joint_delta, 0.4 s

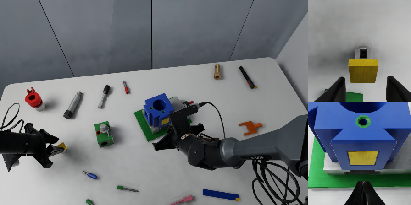R joints 53 112 -43 68 -28 -38, 316 -48 68, 68 19 -71, 28 -96 0, 0. L joints 25 111 -48 -53 41 -52, 320 326 49, 24 -45 -86, 87 49 -1, 40. Camera 10 48 710, 55 -8 -83, -14 -99 0

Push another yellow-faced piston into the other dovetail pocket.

L491518508476474528499
